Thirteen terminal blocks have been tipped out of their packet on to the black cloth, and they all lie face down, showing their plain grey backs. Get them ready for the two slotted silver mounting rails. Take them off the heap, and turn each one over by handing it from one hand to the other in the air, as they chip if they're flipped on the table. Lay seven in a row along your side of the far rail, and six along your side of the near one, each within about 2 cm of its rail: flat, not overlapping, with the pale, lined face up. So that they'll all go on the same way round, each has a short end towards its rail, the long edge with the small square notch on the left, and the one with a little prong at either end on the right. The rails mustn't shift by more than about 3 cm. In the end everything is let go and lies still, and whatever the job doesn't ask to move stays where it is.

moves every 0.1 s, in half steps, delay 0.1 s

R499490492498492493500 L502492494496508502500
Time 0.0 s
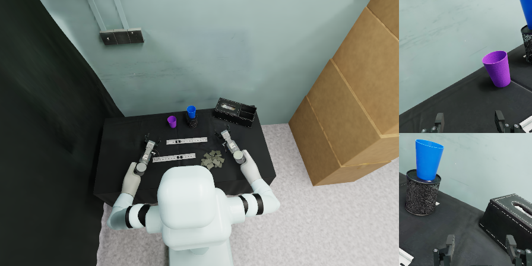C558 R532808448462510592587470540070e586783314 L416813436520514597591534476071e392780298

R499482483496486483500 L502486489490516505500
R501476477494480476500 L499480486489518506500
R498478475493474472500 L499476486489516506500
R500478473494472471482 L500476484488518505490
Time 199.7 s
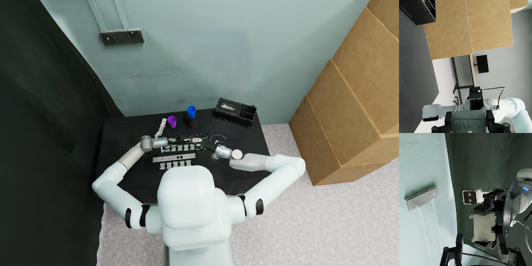C558 R489772404410494542458501409046e605732340 L482776407598512516514402486047e380749330

R524500500 L429528493529504515490
R521500500497502497500 L430532492523502513490
R518502500 L437532490520502510490
R520500502497502497500 L440534487520504510490
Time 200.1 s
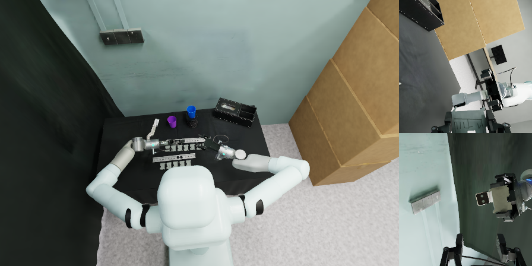C558 R493772404410497544456500410046e608731336 L469781405597518516523409466047e376747326

R520502502 L438536485521506513490
R517500502497502500500 L441536485519504512490
R519500503496502499500 L441536485521504513490e487498475
R519500503 L438540483522506514490
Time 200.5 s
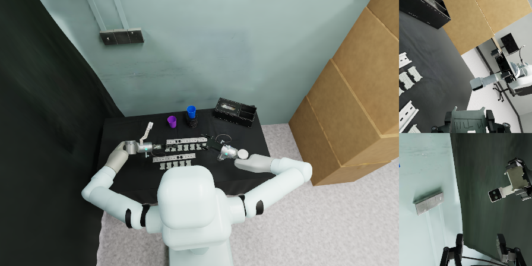C558 R497772404411498545455498411046e609730334 L458788402596524515528417451047e373745322

R519500503497502497500 L442534487520504510490
R519502506 L444536485519506512490
R520500504497502497500 L441542480521508513490
R519502506 L446536482519506512490
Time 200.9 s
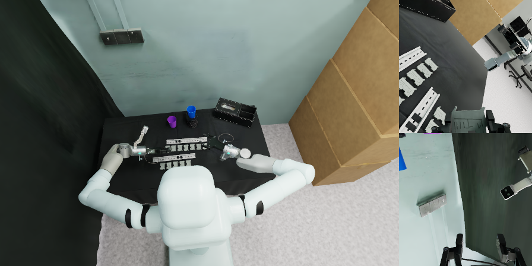C558 R500773405411501546454497411046e611729331 L447795399594530515532429437047e371745318

R519500506497502497500 L446538482519506514490
R523502507 L443542479525510517490
R519500506499502499500 L459530486516508512490
R519500509497504497500 L462530485516508512490
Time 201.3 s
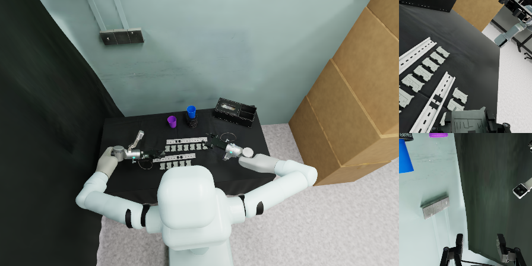C558 R504773406411503546453496412046e612728329 L437802395592537514534443425047e369743315

R522500509496502496500 L456534483525512517490
R525500508497502497500 L451540480527514521490
R528500511497504497500 L455536482525516523490
R526500513494504498500 L462532485525516523490
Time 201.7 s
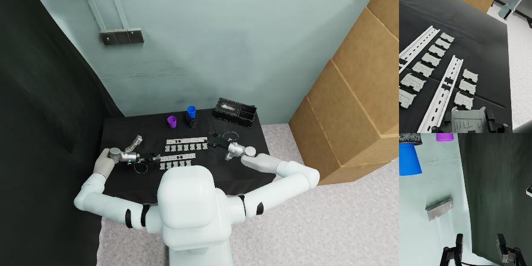C558 R508773408412506548452495413046e613728326 L429809392588546513533462413047e368743314

R528498514 L465528488524516521490
R528496514497502497500 L470526489523518523490
R528500514496504496500 L474524490521520524490
R526496515 L478520491519520527490
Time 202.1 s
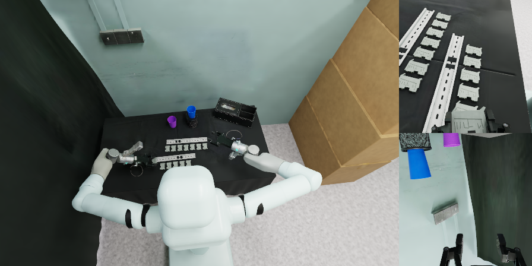C558 R513774410413510549450492414046e614727323 L422816389581558511525482405047e368741312

R523498513497502497500 L483518493517518526490
R518498510 L491508498511512515490
R513496509 L493508496505510515490
R513498509499502499500 L493512496506510521490
